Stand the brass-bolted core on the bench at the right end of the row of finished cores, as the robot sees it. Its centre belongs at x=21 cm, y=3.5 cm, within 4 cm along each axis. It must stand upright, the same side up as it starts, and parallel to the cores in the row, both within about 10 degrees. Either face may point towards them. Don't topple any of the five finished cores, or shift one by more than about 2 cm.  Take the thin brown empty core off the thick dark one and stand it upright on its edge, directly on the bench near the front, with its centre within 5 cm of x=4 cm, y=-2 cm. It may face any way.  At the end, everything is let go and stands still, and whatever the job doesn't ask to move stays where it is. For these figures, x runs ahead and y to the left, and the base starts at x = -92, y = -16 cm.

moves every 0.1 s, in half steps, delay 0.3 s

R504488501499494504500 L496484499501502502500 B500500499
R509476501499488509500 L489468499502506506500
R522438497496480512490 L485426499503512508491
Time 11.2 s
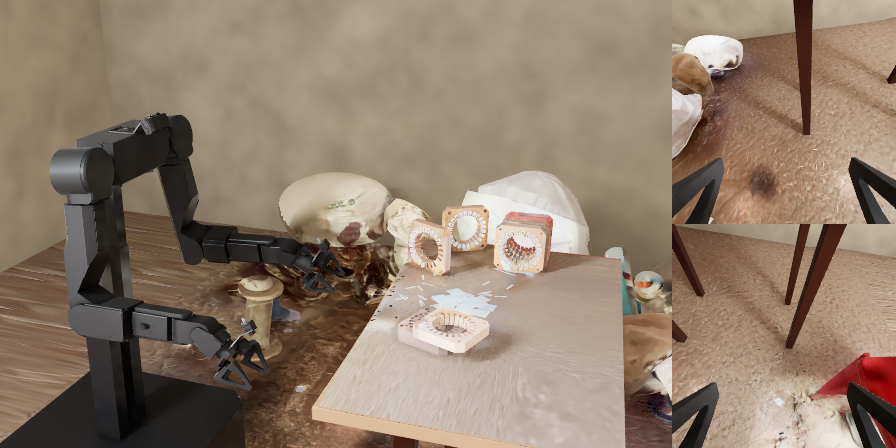C520 R453742649576555465468485406099e341717681 L501736777585550482471515405099e390716820

R533410491493474517490 L480398505503514509491
R540392488491470516488 L484376508504514505488
R541394490491468516493 L484370503504514505493
R535404492491468518489 L488366502504514505489
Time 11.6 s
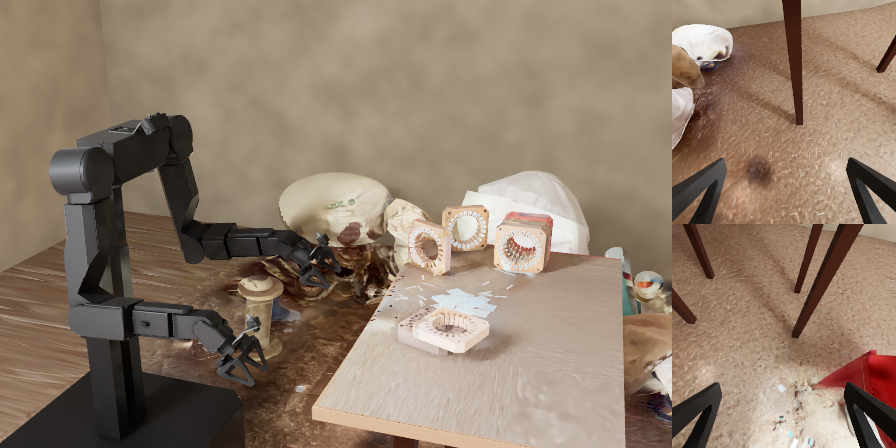C520 R455736651571566476482484403089e344714675 L495728775577559477463512408090e392715822

R531408491491470518493 L487370505504516505493
R531410491492470520489 L483374506504516505491
R533414491493470522492 L480378509504514505495
R536422488493472522492 L472380505504516507500
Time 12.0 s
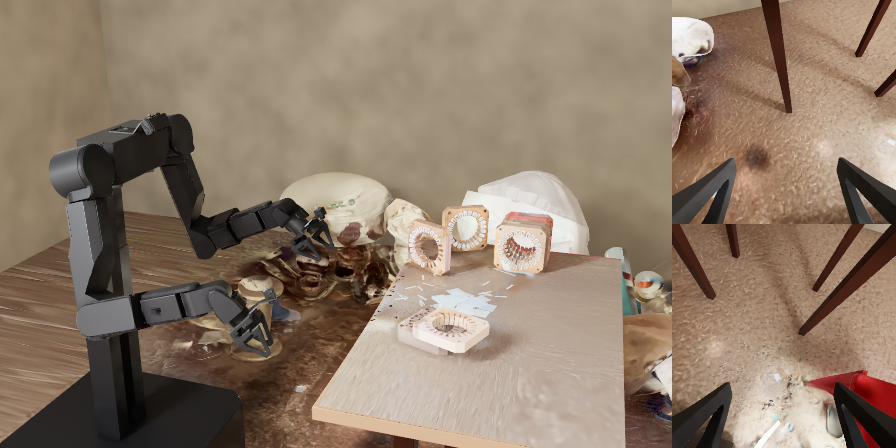C520 R461718651564576490507481402075e356706661 L490706774567568470451509413076e401711827

R536430488493474523500 L465384504505516509500e624336663
R538442487494474525500e569402430 L460392512519520506500e627278685
R542446486496472525500e561370413 L455398516523524507500
R537450472488474527500 L448400497512524511500
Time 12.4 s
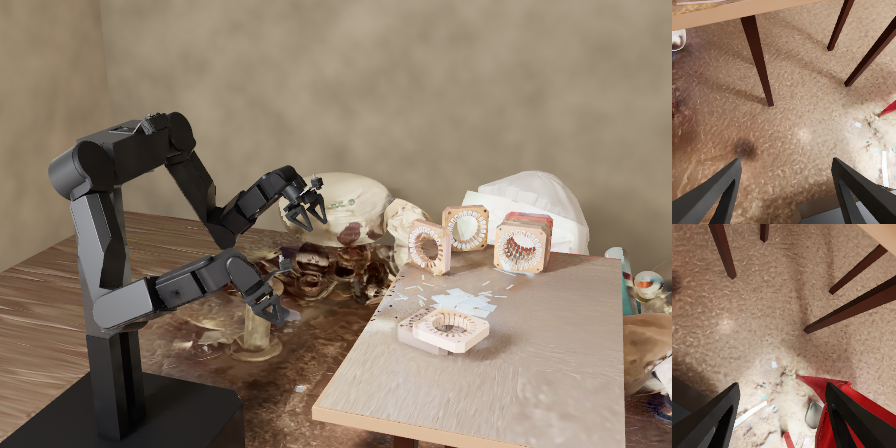C520 R467701652552585501532481407064e371692649 L484684772554574460442498419071e417695838

R537452472488476527500 L449408494510522511500e549330544
R536456481491474529500e567338460 L467426507510514505500e527366535
R535456473489476529500e570334482 L483446512509508501500
R527462461489484525500 L484484501504506505500
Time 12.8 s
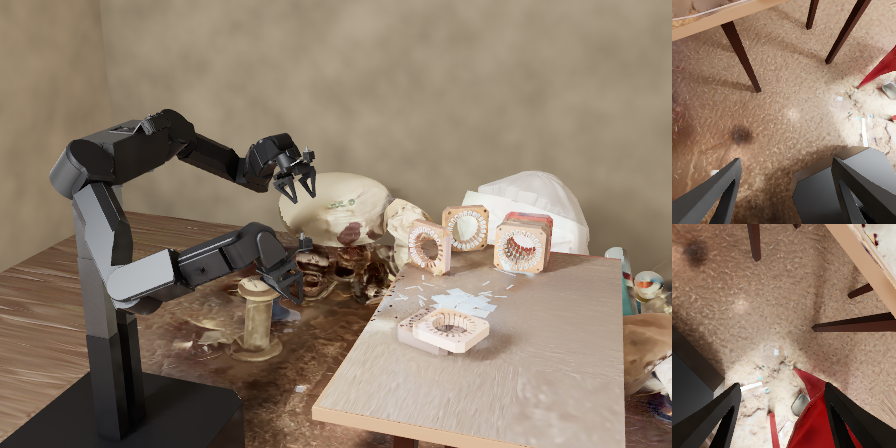C520 R476688656537592511556488418064e385667638 L473665773538583459429497429071e434661860

R521474469493492517500 L494498500e499462511
R516492492499492515500 L496502501e498458513
R513498500496492514500e537442523 L500500513506500500500
R514488493494496508500 L498502507
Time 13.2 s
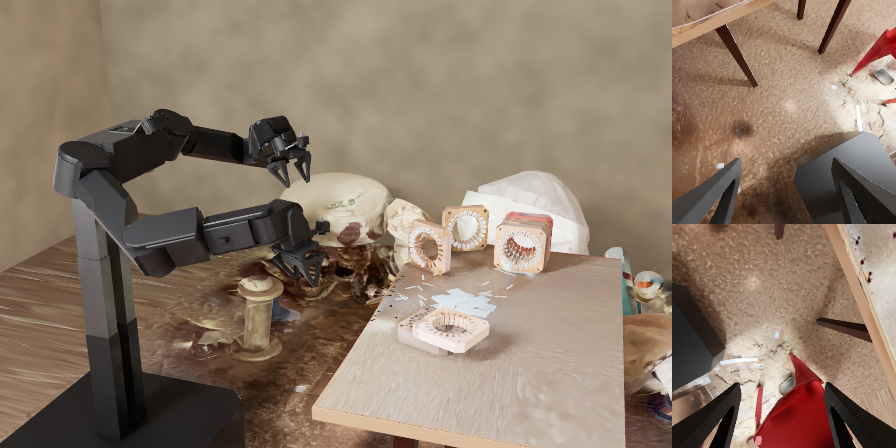C520 R482678652522597511569493428064e397642635 L471658773536584459427498432071e437646863

R510486492497496503500 L497502503e497468510
R509494497499496504500 L501500502e496458512
R508496497498494507500e524456521 L504496511
R512486498498496507500e528448526
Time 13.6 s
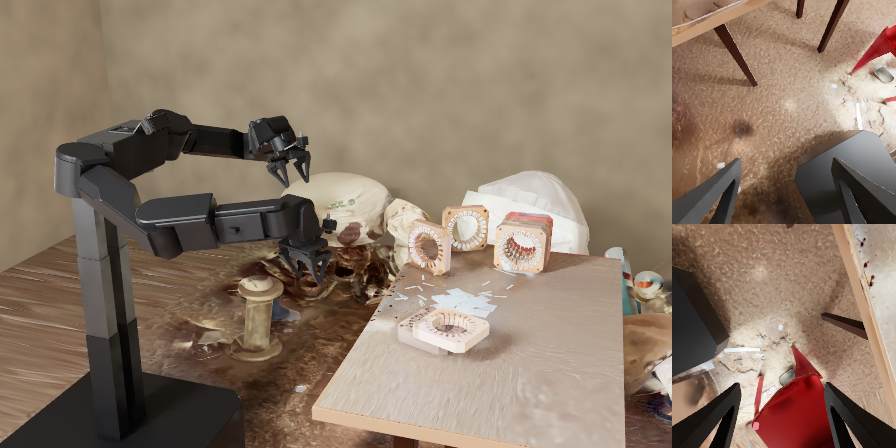C520 R484677653514598511574497433064e403631640 L470658773535585460427499432071e437641864

R512480492494496506500
R509492495 L497504499e496468508
R503502497 L497504499e496468508
R499502496 L503496509
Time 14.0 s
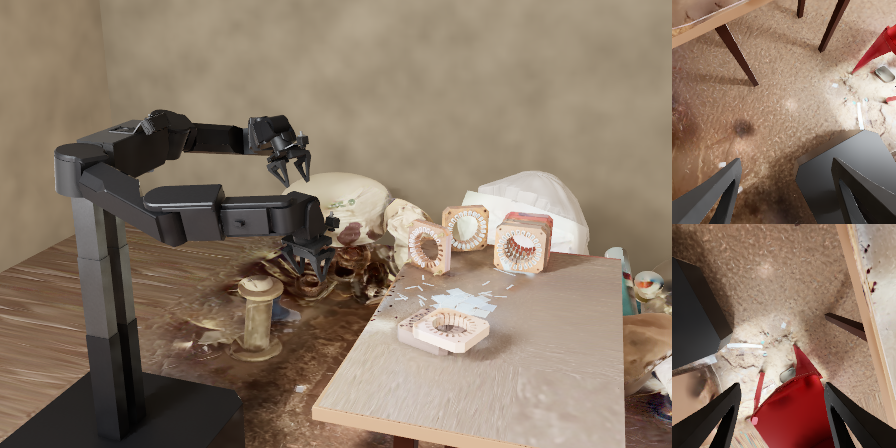C520 R486675653510599511577500436064e406627643 L471658774536585460427499432071e436637865

hold
hold
hold
hold
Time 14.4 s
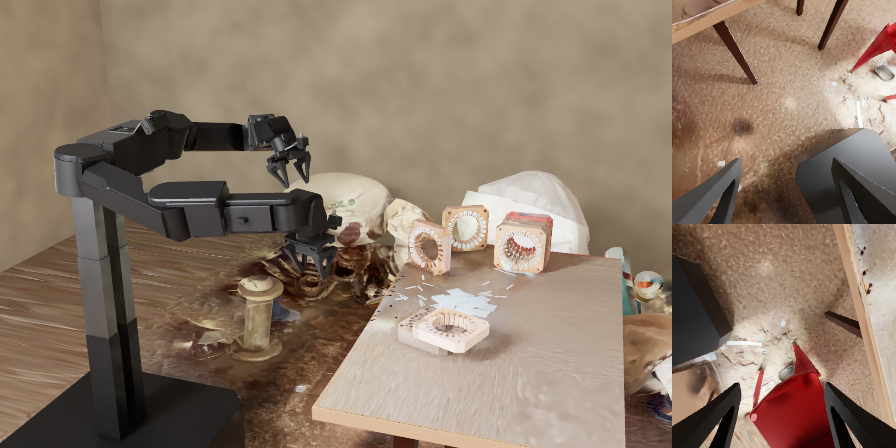C520 R486675653509599511576500435064e407625644 L471658774536585461427500432071e436634866

hold
B505499500
B510499500
B515498500
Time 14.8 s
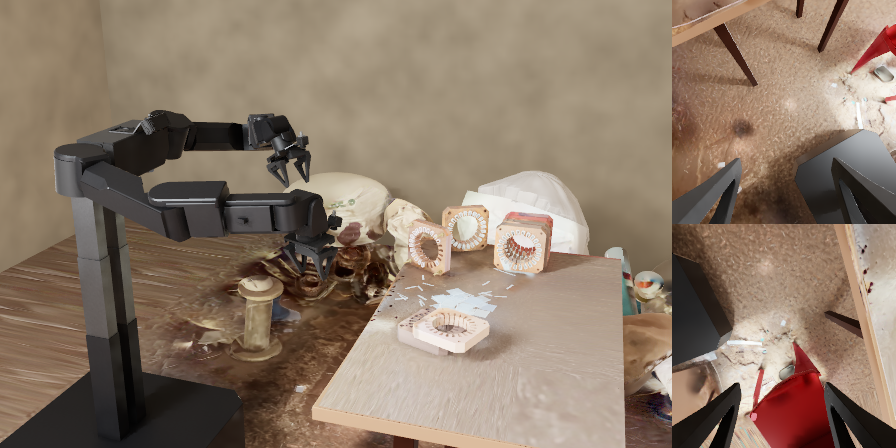C520 R486675653509599511576500435064e408625644 L471658774536585461427500432071e436634866

B519497500
B520496500
B520496500
B520495500
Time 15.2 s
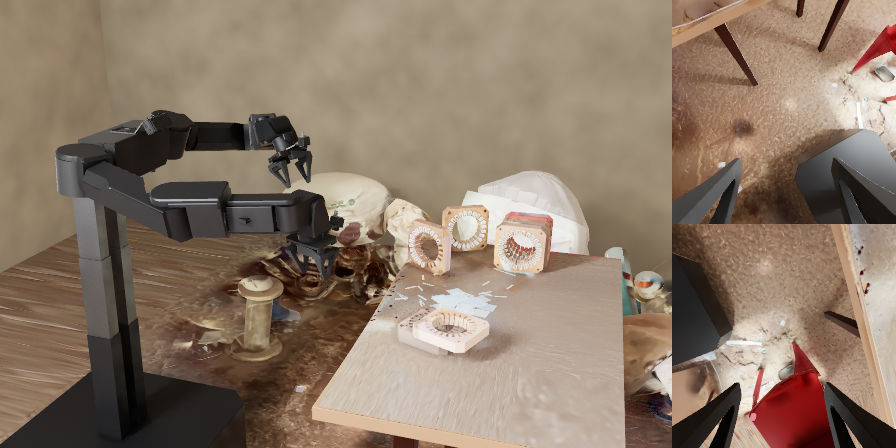C520 R488675652509599511576500435064e410625643 L473658773536585461427500432071e438634865

B520495500
B520495500
B521495500
B521495500
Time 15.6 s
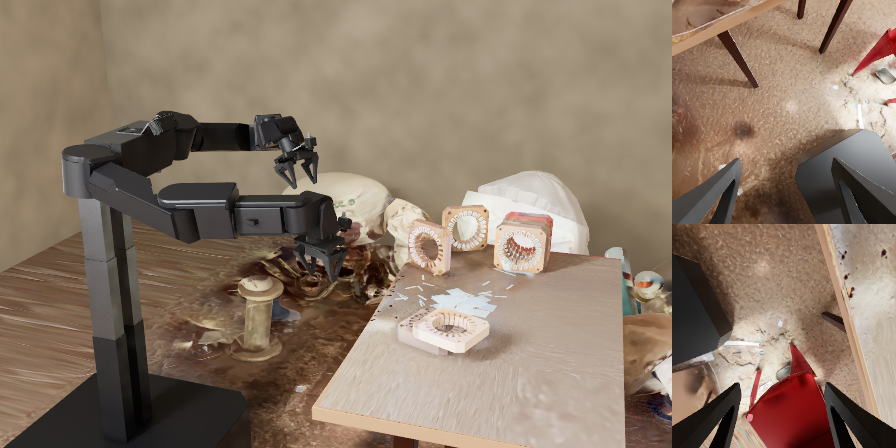C520 R492675649509599511576500435064e414625641 L477658771536585461427500432071e443634863

B521496500
B520496500
B520496500
B520495500
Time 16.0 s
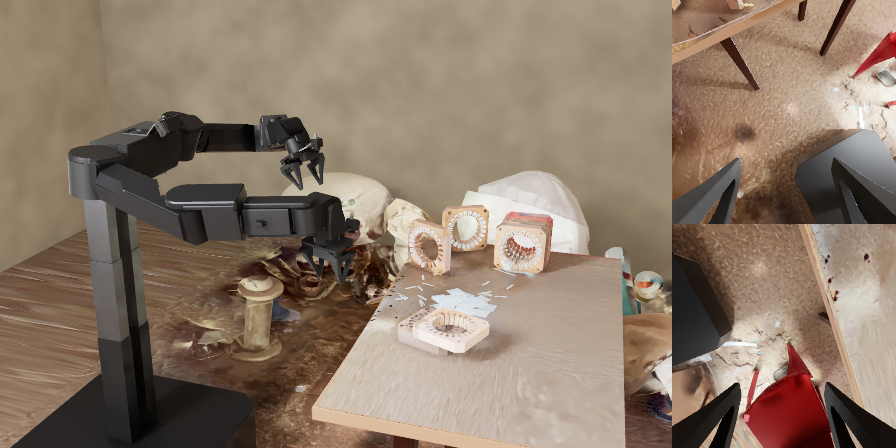C520 R497675647509599511576500435064e419625639 L482658769536585461427500432071e447634861

B520495500
B520495500
B520495500
B520495500
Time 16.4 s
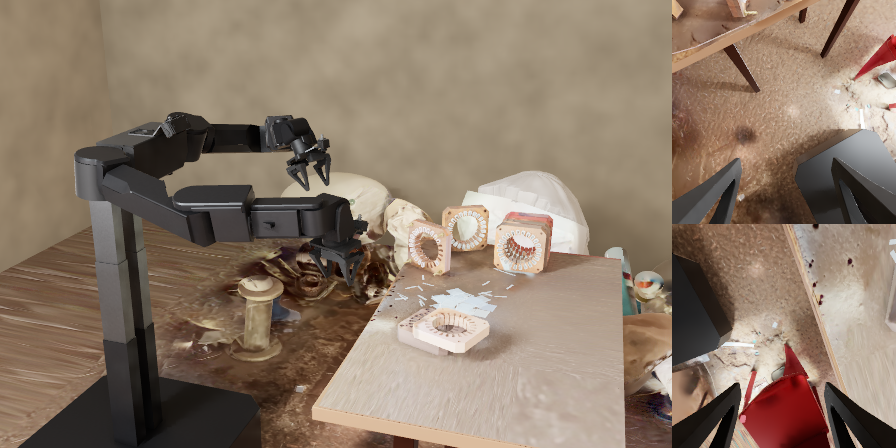C520 R502675645509599511576500435064e423625636 L486658766536585461427500432071e452634858

B521495500
B521495500
B521495500
B521495500
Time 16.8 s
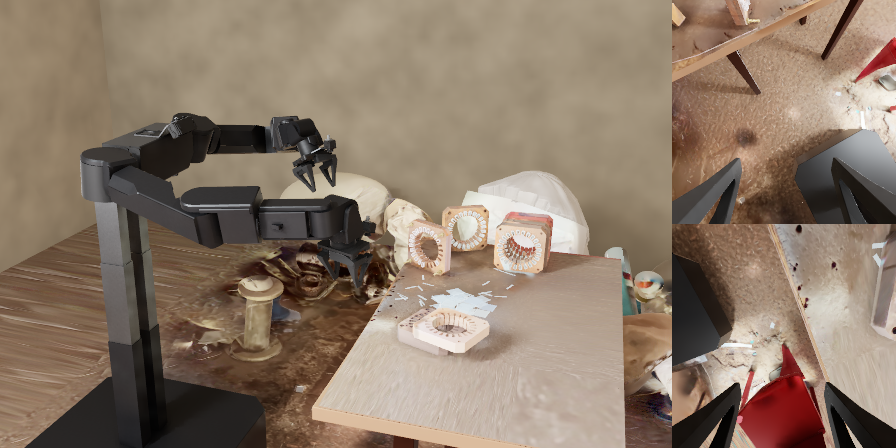C520 R506675642509599511576500435064e428625634 L491658764536585461427500432071e456634856

B520495500
B520496500
B520496500
B520496500
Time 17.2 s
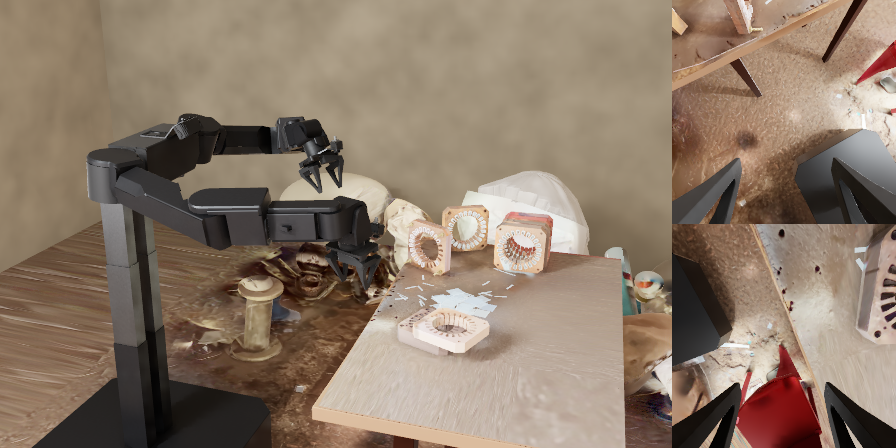C520 R511675639509599511576500435064e433625631 L496658761536585461427500432071e461634853

B520495500
B520495500
B520495500
B520495500
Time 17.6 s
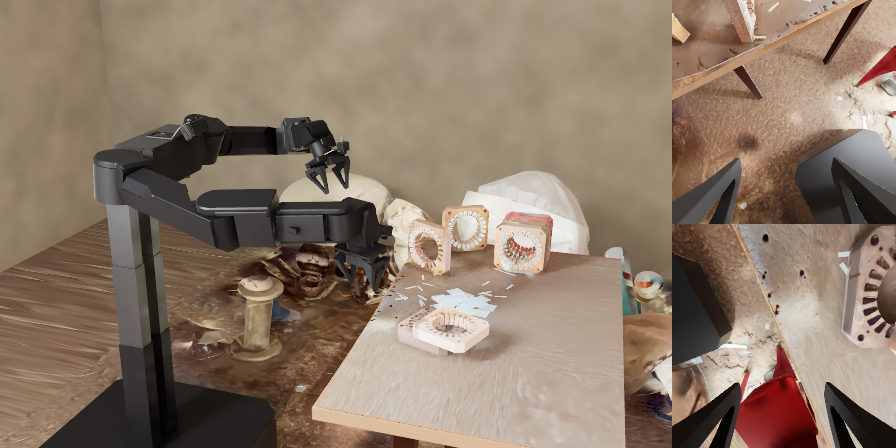C520 R515675638509599511576500435064e437625629 L500658759536585461427500432071e465634851

B520495500
B521495500
B521495500
B521495500
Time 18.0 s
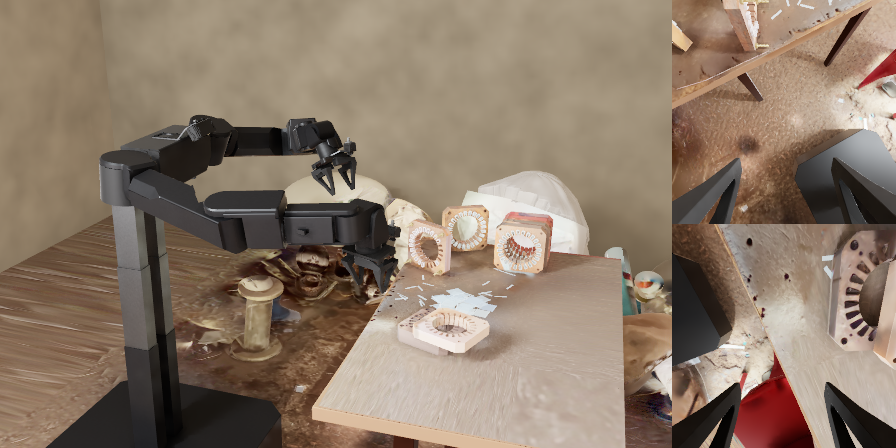C520 R520675635509599511576500435064e442625626 L505658756536585461427500432071e470634848

B520496500
B520496500
B520496500
B520495500
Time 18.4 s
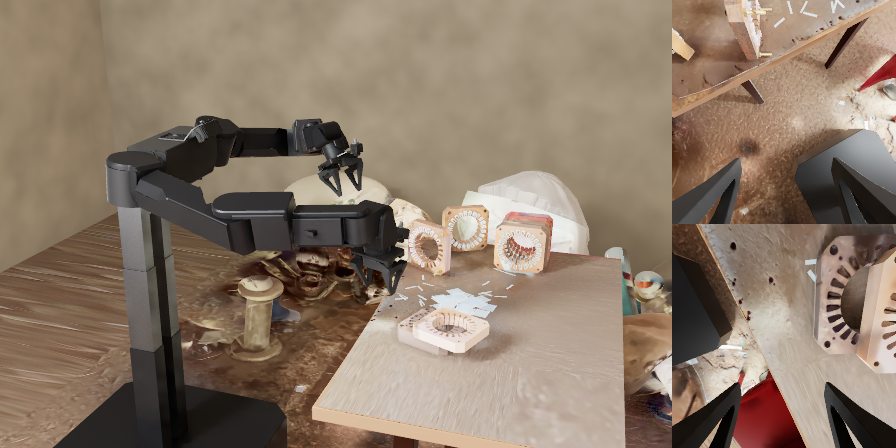C520 R525675632509599511576500435064e446625624 L510658754536585461427500432071e475634846

B520495500
B520495500
B520495500
B521495500
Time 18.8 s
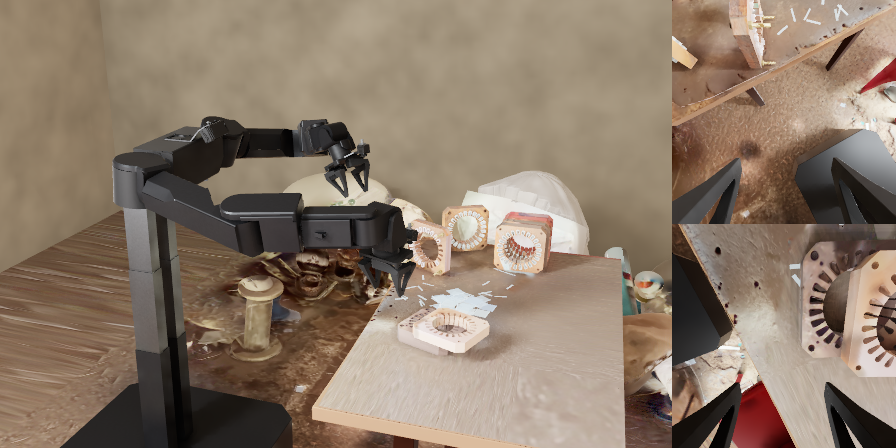C520 R529675630509599511576500435064e450625622 L514658752536585461427500432071e479634844

B521495500
B521495500
B521495500
B520495500
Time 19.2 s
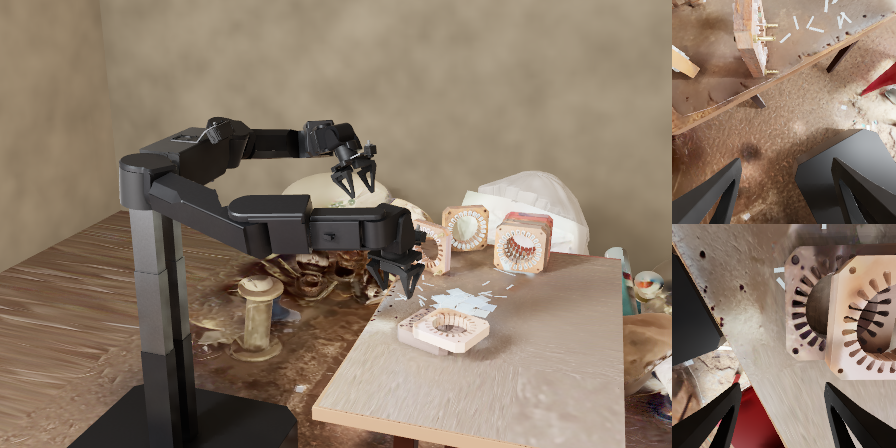C520 R534675628509599511576500435064e455625619 L519658749536585461427500432071e484634841

B520495500
B520496500
B520496500
B520496500
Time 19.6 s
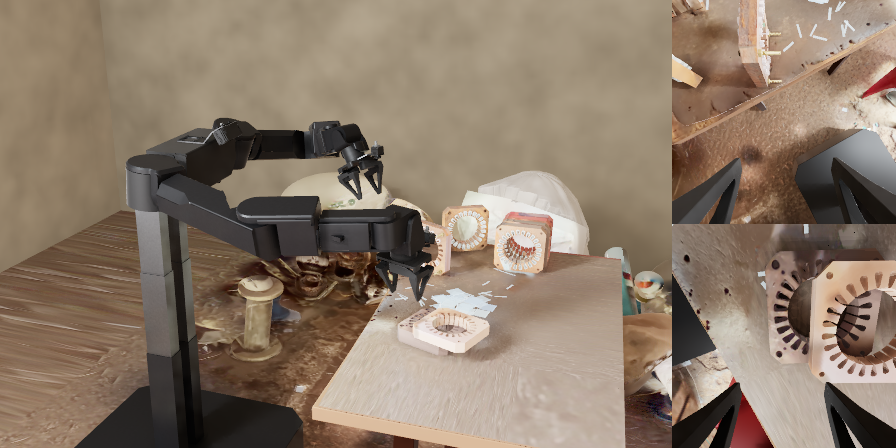C520 R538675625509599511576500435064e460625617 L523658747536585461427500432071e488634839

B520495500
B520495500
B520495500
B520495500
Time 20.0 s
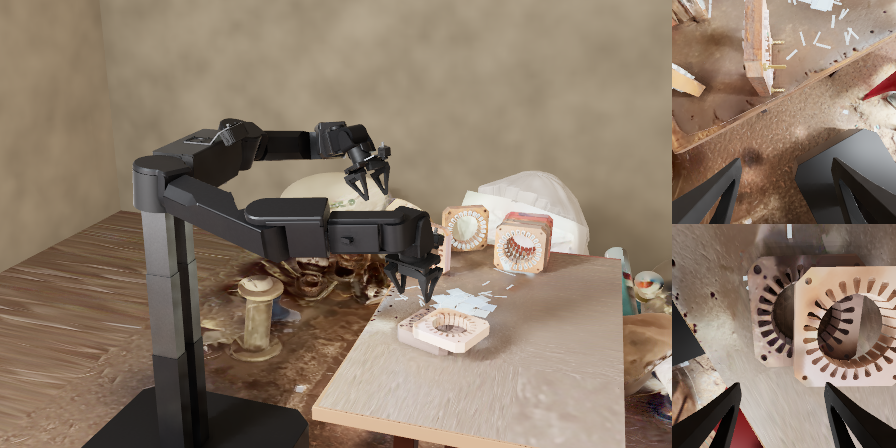C520 R542675623509599511576500435064e464625615 L527658745536585461427500432071e492634837

B521495500
B521495500
B521495500
B520495500
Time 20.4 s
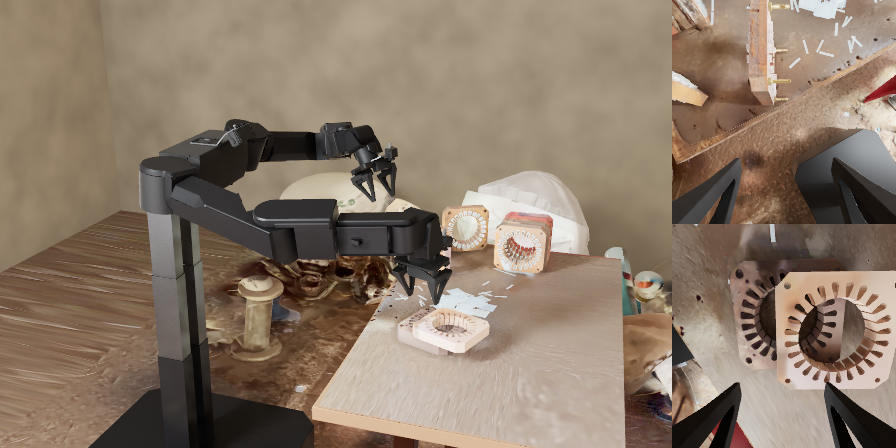C520 R547675621509599511576500435064e468625612 L532658742536585461427500432071e497634834

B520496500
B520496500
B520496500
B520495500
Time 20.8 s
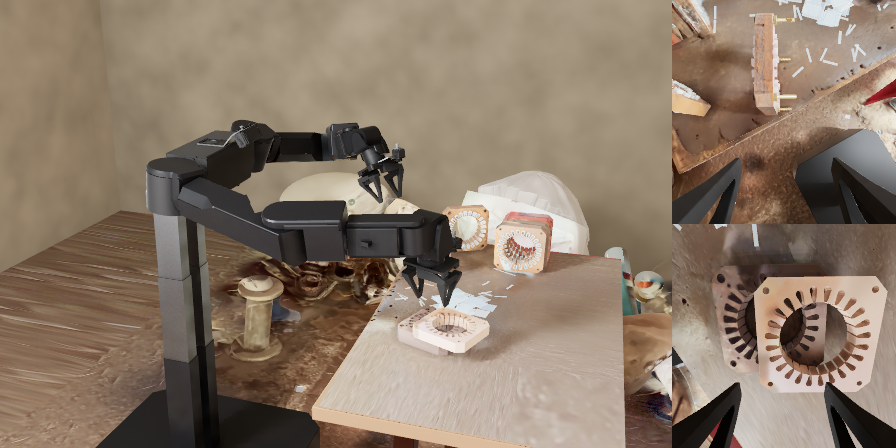C520 R551675618509599511576500435064e473625610 L536658740536585461427500432071e501634832

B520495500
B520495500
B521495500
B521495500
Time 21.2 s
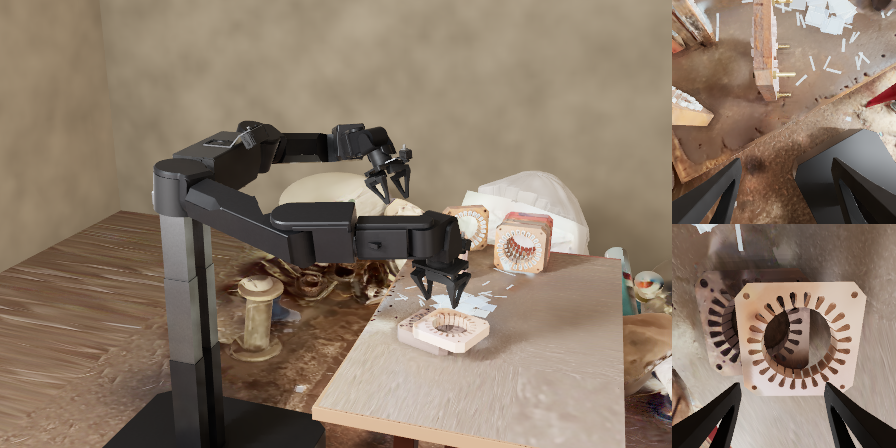C520 R556675616509599511576500435064e478625607 L541658737536585461427500432071e506634829

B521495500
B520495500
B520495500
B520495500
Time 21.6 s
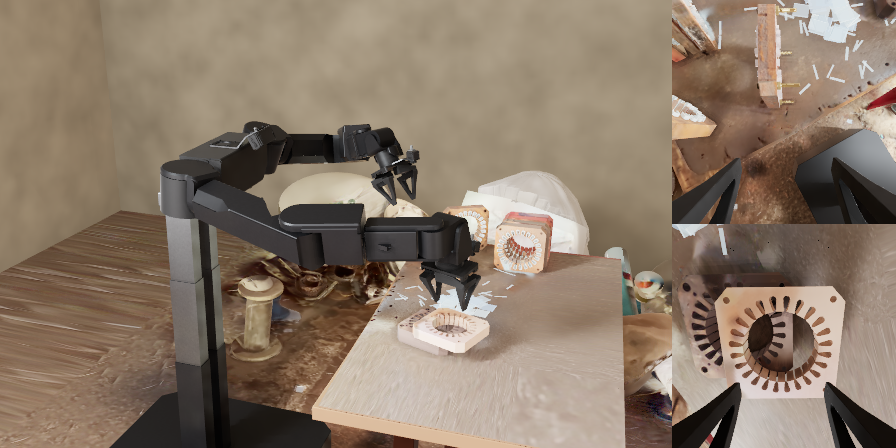C520 R561675613509599511576500435064e482625605 L546658735536585461427500432071e511634827

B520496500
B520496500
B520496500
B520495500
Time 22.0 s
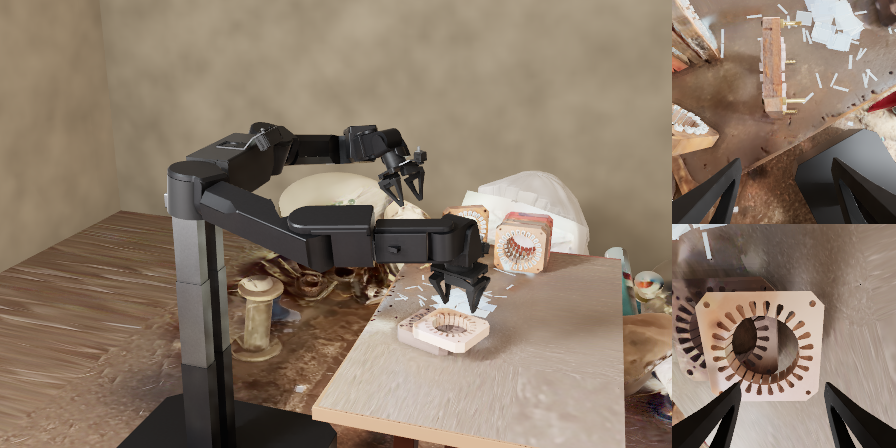C520 R565675611509599511576500435064e486625603 L550658733536585461427500432071e515634825

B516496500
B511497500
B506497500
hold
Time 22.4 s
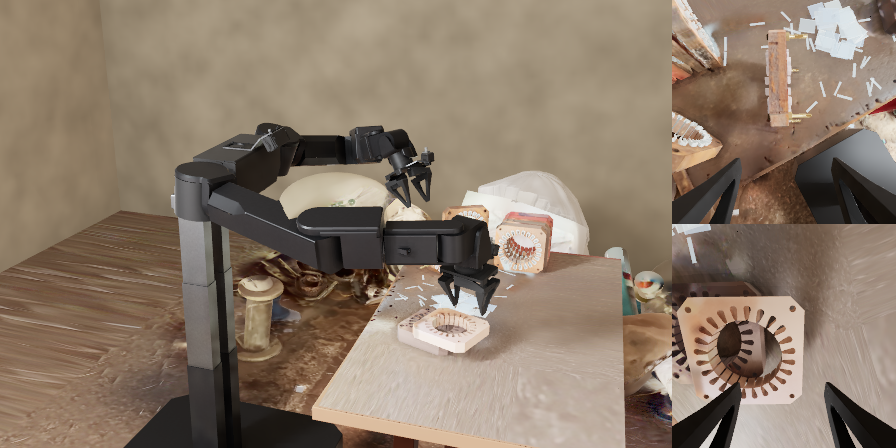C520 R569675609509599511576500435064e490625601 L554658731536585461427500432071e519634823

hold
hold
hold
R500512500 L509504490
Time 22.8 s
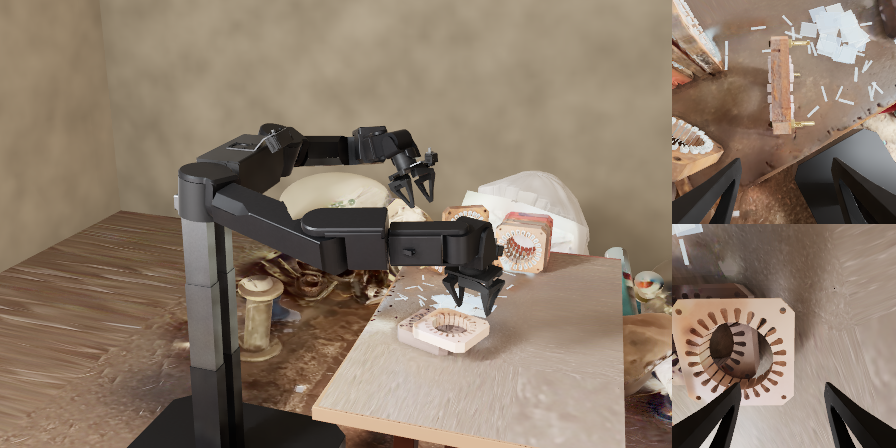C520 R570675608509599511576500435064e492625600 L555658730536585461427500432071e521634821

R500524500 L519510483499498498500
R499548498498498501495 L538518464
R497568499499498503495e507508508 L548524454501496502500e543494453
R492566501e510502509 L537518466e533484466
R489564499496500508492 L532516476
R500558506501500502492 L536522475
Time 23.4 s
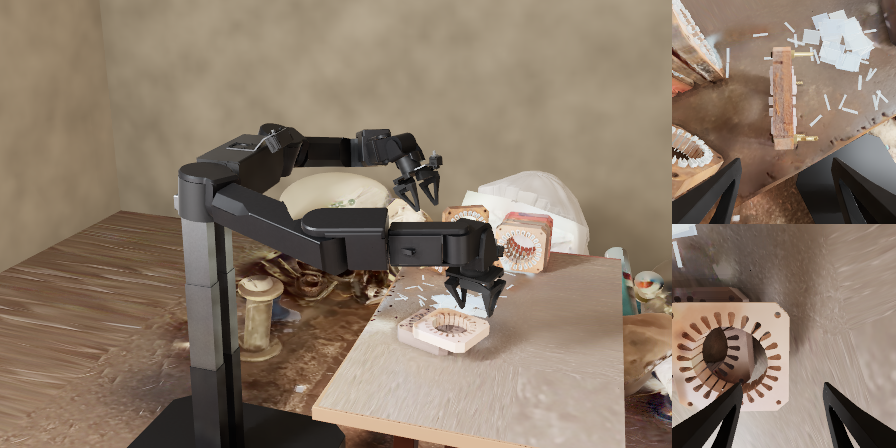C520 R571681608512599511577498436059e492625600 L562661723537584461428500431071e525634817

R496558508499498504493 L533534472500498500494
R492558509500500506500 L521538476500498500494
R494538508 L510532492e507496489
R495524504e510498509 L508532493503500503489e507494491
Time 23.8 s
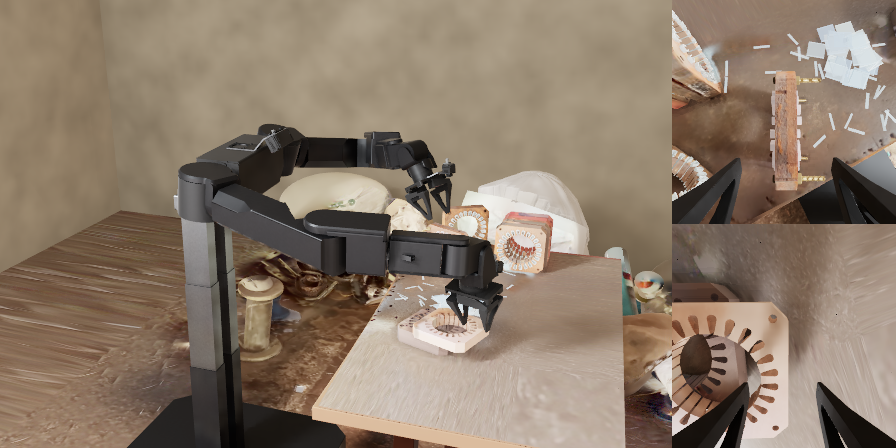C520 R572687608512599511577498436050e493626601 L567663718539583461429500430069e529634812

R496520506e510494511 L511524494503500501489
R496510499495498504500 L514520491500498500494
R505494502 L509522489
R506494504 L505524490
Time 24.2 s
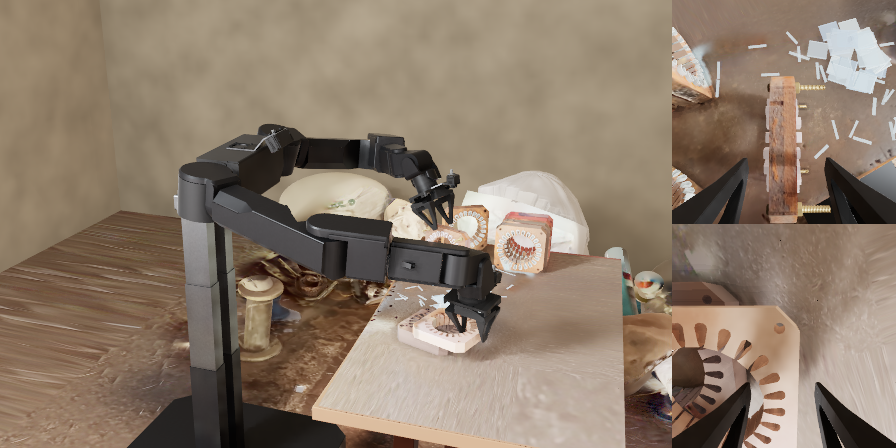C520 R570693608509599511577500436049e494628602 L569669717538584462429500430054e531634809

R502502506 L504520494
L504520494503500501495
L506520492502502499495
L503524490
